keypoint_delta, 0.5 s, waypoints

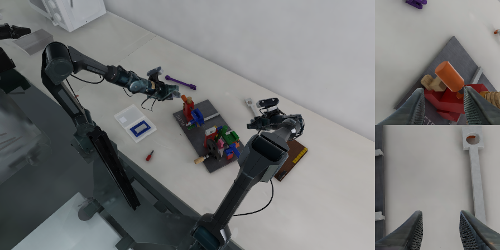R 290 828 617, -27 74 61, 94 8 32, 36. L -58 787 720, 64 69 33, 77 -58 -27, 39. Camera 907, 0 81 58, 100 0 0

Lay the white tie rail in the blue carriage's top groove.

R549518485518505508510496504 L492512480512484494513475530
